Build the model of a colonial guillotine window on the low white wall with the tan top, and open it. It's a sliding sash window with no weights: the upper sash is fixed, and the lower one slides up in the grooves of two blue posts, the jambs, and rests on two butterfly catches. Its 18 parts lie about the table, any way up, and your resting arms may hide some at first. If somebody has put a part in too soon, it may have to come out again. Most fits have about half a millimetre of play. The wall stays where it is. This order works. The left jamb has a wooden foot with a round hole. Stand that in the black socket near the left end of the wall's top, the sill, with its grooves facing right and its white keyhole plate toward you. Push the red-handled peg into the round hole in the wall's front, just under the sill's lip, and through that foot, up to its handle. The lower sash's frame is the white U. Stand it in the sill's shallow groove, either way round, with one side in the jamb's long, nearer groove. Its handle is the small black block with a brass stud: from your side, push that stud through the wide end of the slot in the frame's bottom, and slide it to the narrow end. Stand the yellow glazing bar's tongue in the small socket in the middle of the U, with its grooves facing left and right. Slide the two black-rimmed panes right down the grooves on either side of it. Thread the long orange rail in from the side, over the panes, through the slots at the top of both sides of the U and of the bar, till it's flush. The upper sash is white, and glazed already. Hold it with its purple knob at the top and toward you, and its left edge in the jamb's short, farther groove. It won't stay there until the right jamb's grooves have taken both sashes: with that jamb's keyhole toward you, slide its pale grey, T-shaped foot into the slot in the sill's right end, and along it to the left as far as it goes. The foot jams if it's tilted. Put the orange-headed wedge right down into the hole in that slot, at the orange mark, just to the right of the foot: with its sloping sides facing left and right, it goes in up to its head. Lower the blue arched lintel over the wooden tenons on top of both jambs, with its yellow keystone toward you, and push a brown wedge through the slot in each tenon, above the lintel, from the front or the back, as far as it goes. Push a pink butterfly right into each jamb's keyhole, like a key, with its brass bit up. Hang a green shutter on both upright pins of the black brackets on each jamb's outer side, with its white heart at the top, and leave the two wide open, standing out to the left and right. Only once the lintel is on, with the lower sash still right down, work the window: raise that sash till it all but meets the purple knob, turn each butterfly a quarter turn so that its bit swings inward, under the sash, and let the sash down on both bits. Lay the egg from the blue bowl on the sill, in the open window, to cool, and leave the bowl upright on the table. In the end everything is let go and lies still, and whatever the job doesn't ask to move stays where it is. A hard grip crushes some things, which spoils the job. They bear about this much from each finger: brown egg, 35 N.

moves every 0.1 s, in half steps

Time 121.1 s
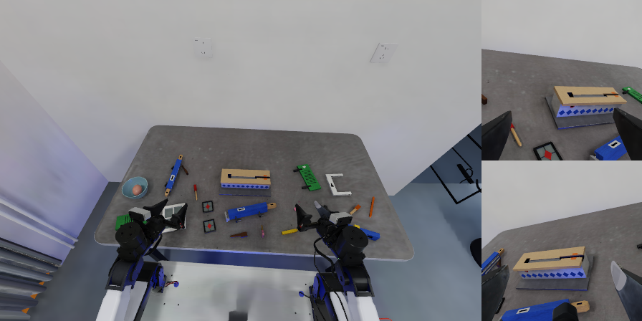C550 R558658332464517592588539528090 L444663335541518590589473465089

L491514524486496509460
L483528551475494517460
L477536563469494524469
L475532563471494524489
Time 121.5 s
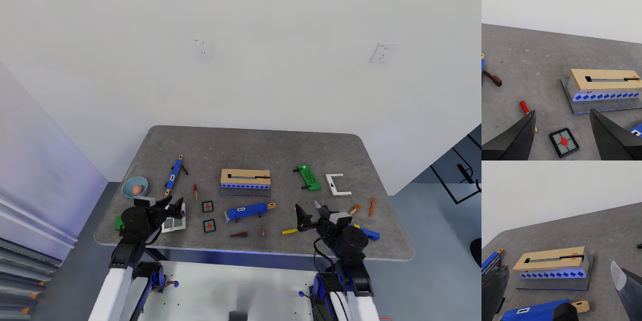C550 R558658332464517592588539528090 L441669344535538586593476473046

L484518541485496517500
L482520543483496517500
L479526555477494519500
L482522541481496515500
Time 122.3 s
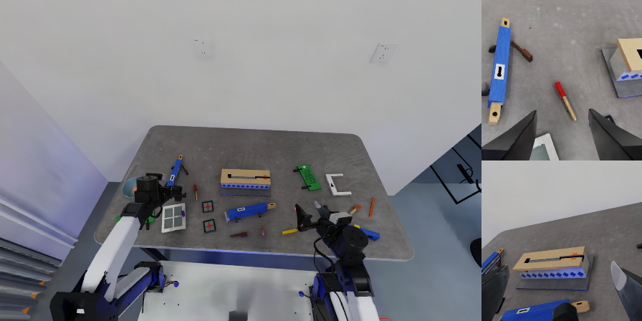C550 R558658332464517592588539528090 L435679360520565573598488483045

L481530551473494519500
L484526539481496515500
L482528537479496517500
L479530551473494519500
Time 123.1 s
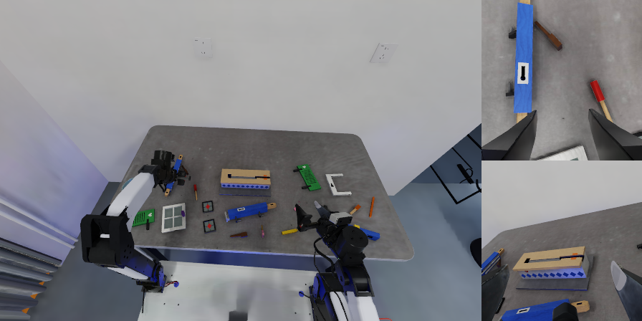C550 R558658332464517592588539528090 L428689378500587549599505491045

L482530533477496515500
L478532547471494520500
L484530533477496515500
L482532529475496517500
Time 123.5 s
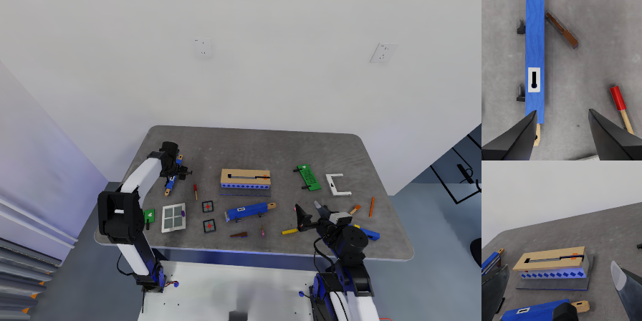C550 R558658332464517592588539528090 L425693386490593536599514492045

L478532547471494520500
L484532533477496515500
L483532521475496513500
L484524531477496513500
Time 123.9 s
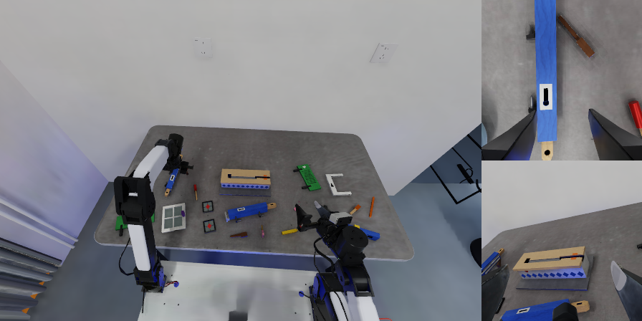C550 R558658332464517592588539528090 L422697395480595524597522492045

L484530531477494515500
L487526513481496511500
L490522509482496509500
L491522511484496509500
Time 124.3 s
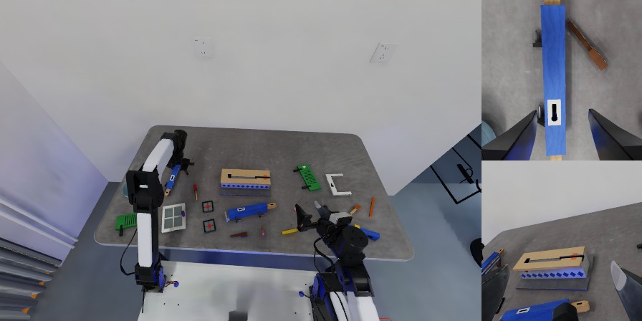C550 R558658332464517592588539528090 L421700400474595514596527492045

L488526509484496509500
L490522505486498509500
L492520502486498507500
L492520502486498507500
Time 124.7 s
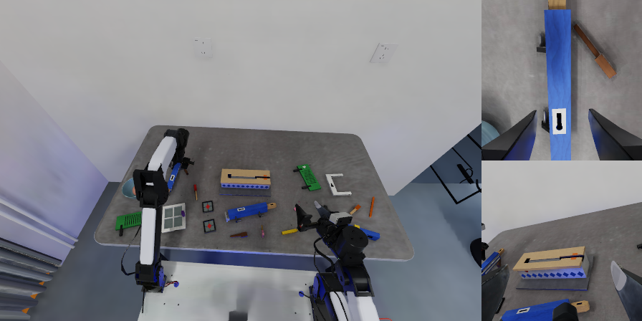C550 R558658332464517592588539528090 L419702403470595508595531491045

L492522502486496507500
L492522502488496507500
L494518496490498505500
L496514492492498502500
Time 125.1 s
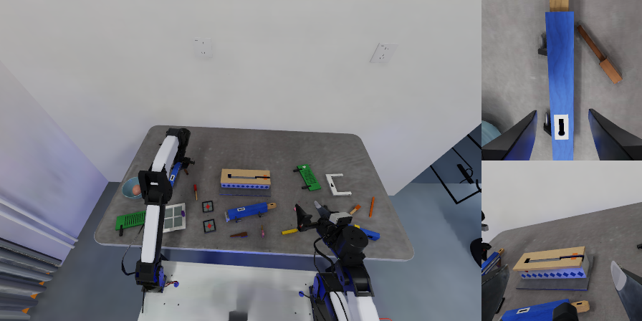C550 R558658332464517592588539528090 L418704404468594504594533490045

L498510494
L498512496
L498514496
L498514494
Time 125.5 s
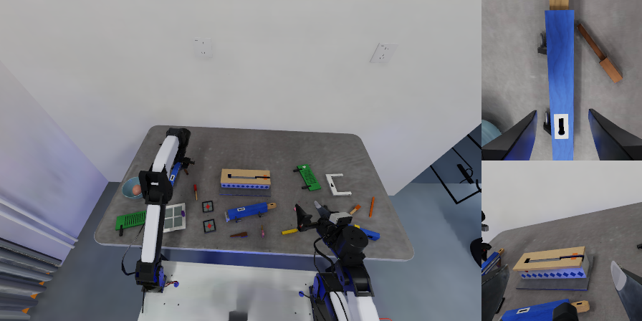C550 R558658332464517592588539528090 L418704404467594503594533490045

L498508496
L498504498
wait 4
L494516500
L488530503
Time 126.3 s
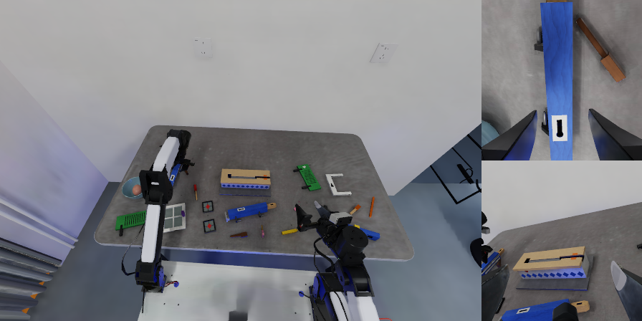C550 R558658332464517592588539528090 L418707403467594501594533490045

L484532505
L484526507
L490512509
L494508508
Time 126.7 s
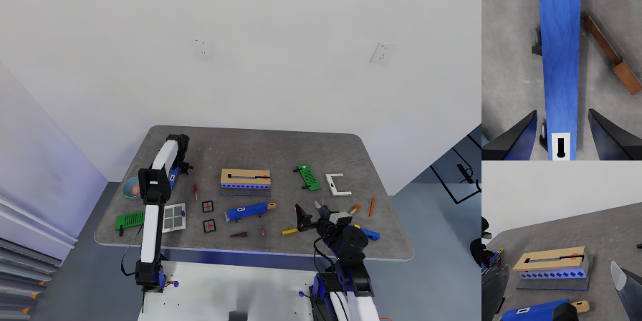C550 R558658332464517592588539528090 L415714403467594500594533491045

L494510506
L494512504
L492510504
L496504504
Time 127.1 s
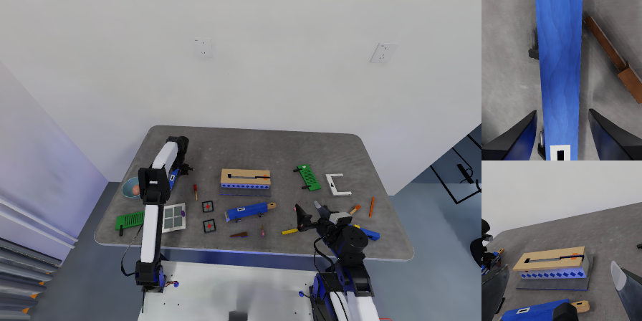C550 R558658332464517592588539528090 L414717403467594500594533491045

L496504504
L496506502
L494508502
L496500504
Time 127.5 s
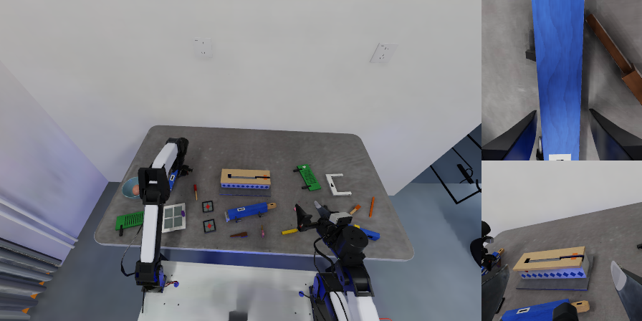C550 R558658332464517592588539528090 L413719403467594500594533491045

L498496506
L500494504502502500460
L500494502502502500460
L500494502502502500470
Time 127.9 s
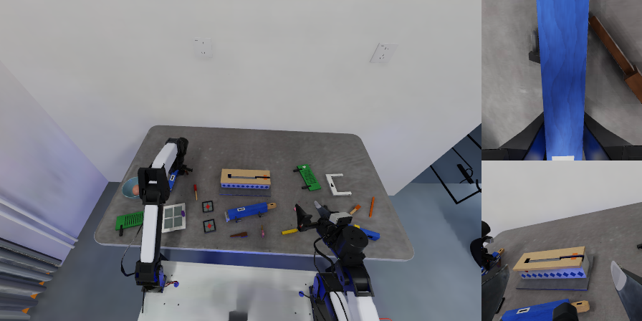C550 R558658332464517592588539528090 L413719403466594501594533491026

L500496502502502500475
L500496502502502500475
L502496502502502500475
L500496502
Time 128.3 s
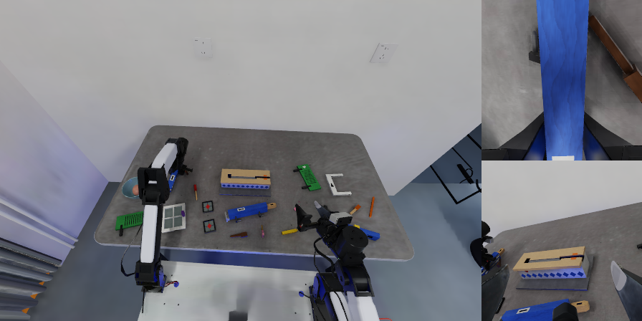C550 R558658332464517592588539528090 L413719403467594502594533491026

L500496502
hold
hold
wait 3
L500478500
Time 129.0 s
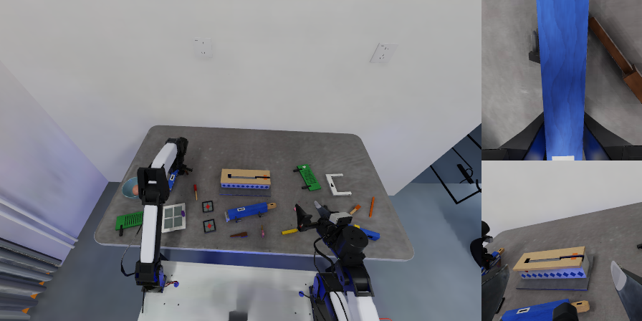C550 R558658332464517592588539528090 L413718403467594502594533490026

L500458500
L524436497512502497490
L546426492524504495490
L564422499536504490490
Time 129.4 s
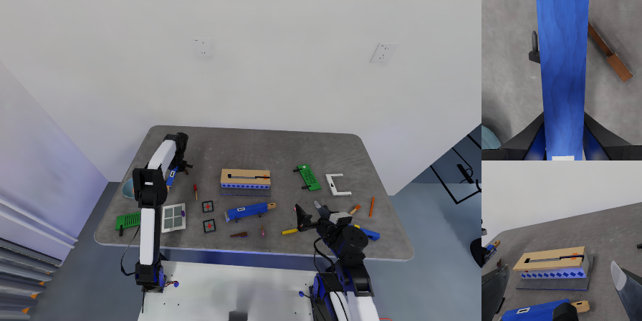C550 R558658332464517592588539528090 L416707402467594508594533491026

L570428504541504488490
L566432502543504488490
L566432502544504490490
L568428504543504488490
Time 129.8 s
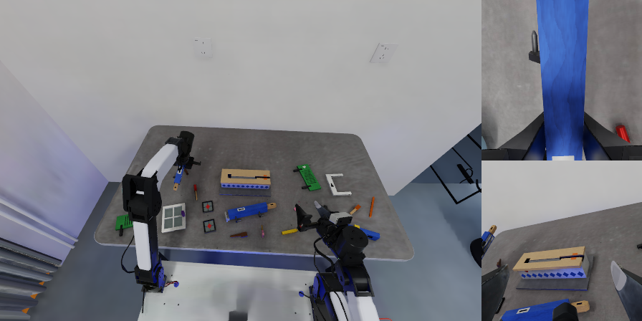C550 R558658332464517592588539528090 L431692400476590537596528494026

L568426504543502488490
L564424505543502488490
L564424505546502490490
L562428505546502490490
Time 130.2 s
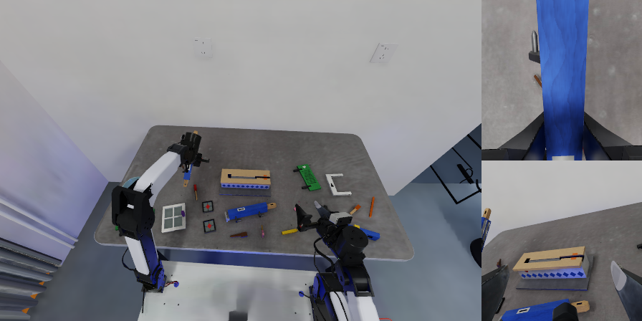C550 R558658332464517592588539528090 L444679399484579559597523497026

L564432507546502490490
L564448507545502488490
L564462507547502487490
L564472507547502487490
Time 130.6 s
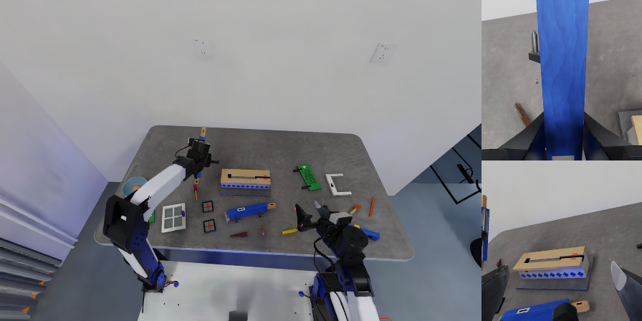C550 R558658332464517592588539528090 L457673398491562578598518497026

L564472507547502485490
L566468506549502485490
L566468504549502483490
L566468502549502483490
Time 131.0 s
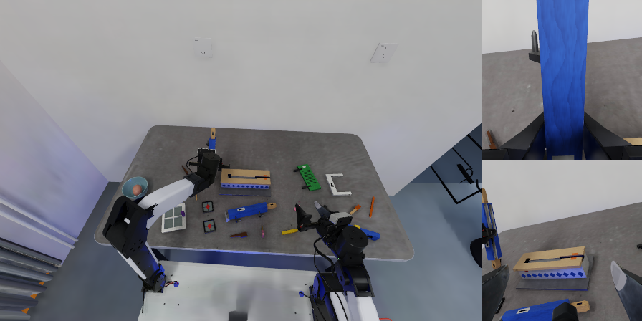C550 R558658332464517592588539528090 L470671397498540592599511498026

L562468503547502485490
L538474504532502490490
L532474502530502490490
L534480500530500490490
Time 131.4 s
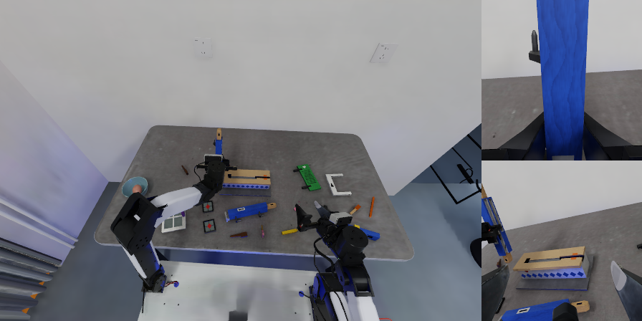C550 R558658332464517592588539528090 L478669397501521598600506497026

L540486496528502491490
L526482499522502493490
L516486499518500493490
L514494499516500493490
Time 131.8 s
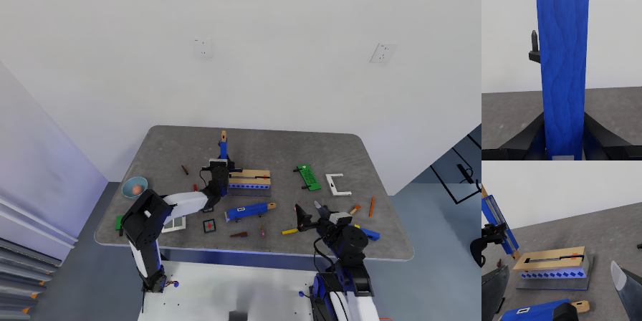C550 R558658332464517592588539528090 L483669396503510599600504496026

L516502497514500495490
L516500497512500495490
L512496497512500495490
L512498497512502495490
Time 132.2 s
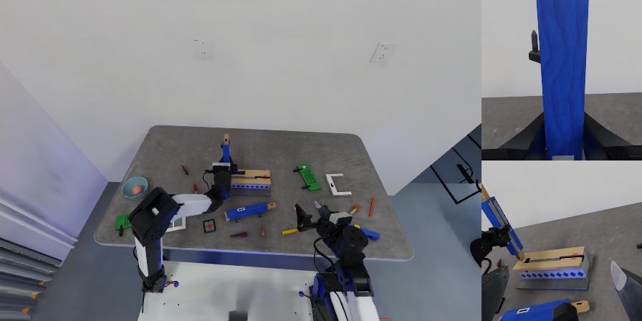C550 R558658332464517592588539528090 L486670395504505600600503496026

L512500497512502495490
L508496500508500496490
L504494500506500496490
L502492500
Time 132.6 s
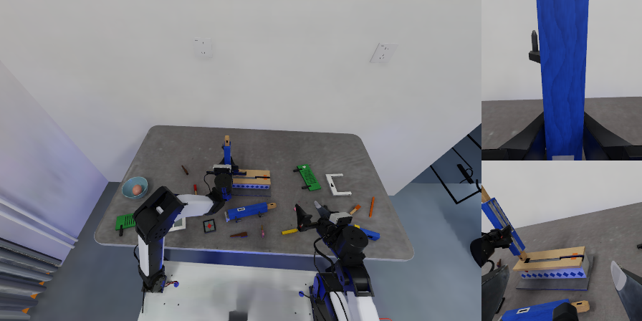C550 R558658332464517592588539528090 L487671395504501600600502496026

L502494500
L502496500
L502496502
hold
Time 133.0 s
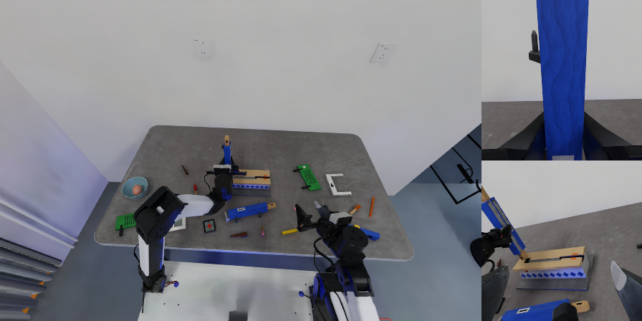C550 R558658332464517592588539528090 L487670395504501600600501496026

hold
hold
hold
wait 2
L502502502498500500490
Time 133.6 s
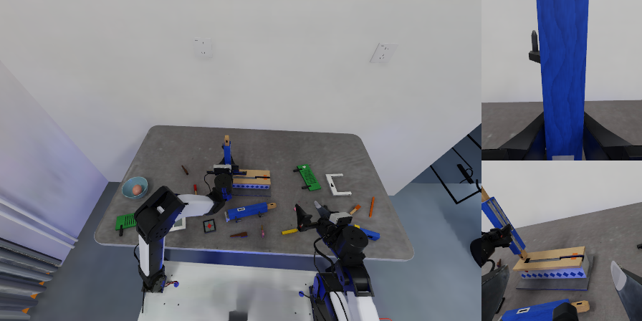C550 R558658332464517592588539528090 L488670395504500600600500496026

L506506502494502498490
L504506502
L502504500
hold
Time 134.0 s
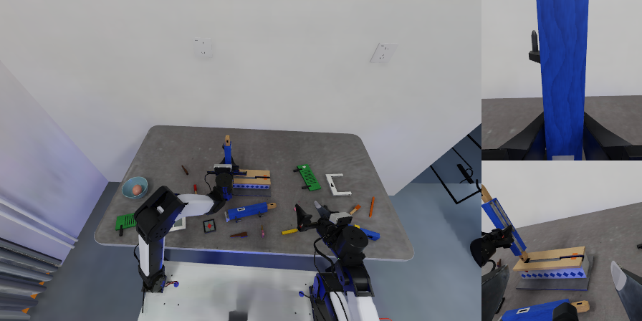C550 R558658332464517592588539528090 L488671395504503600600501496026

L500496500
hold
hold
hold
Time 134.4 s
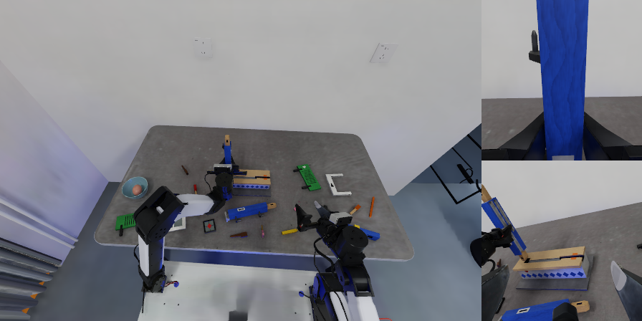C550 R558658332464517592588539528090 L488671395505503600600500495026

hold
L500502500
L500504502
L500508502
L500512500
L500516500
L500518500
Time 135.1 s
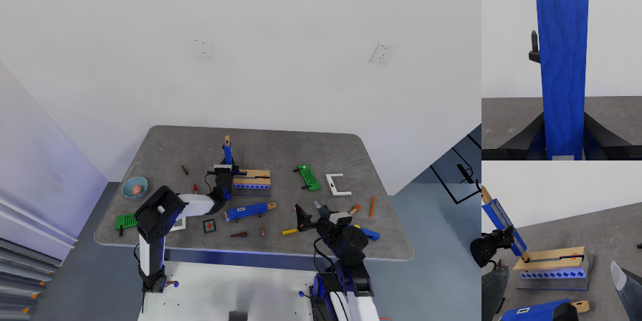C550 R558658332464517592588539528090 L488672396505503600600500495026

L500516500
L500516500
L500516500
L500514500
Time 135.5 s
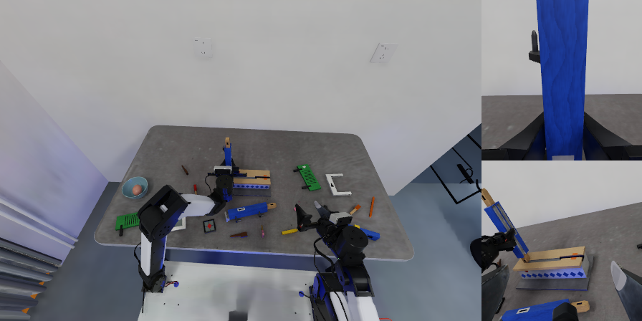C550 R558658332464517592588539528090 L488674396505503600600500495026

L500508500
L500506500
L500506500
L500506500
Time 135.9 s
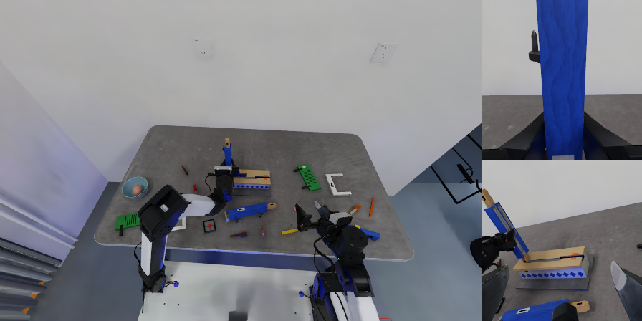C550 R558658332464517592588539528090 L488675396504502600600500496026

L500504500
L500504500
L500506500
L500504500
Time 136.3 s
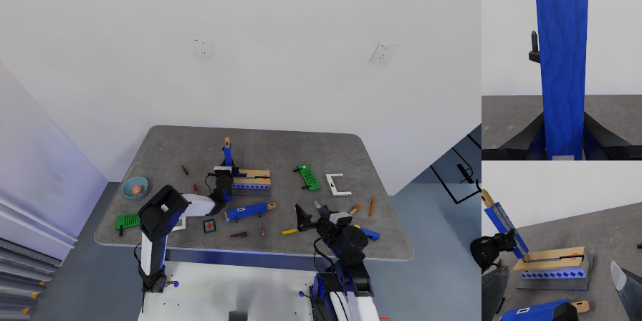C550 R558658332464517592588539528090 L488675396504502600600499496026

L502504500
L502504500
L502504500
L502504500
L502496500
L500488500
L500482498500500502490
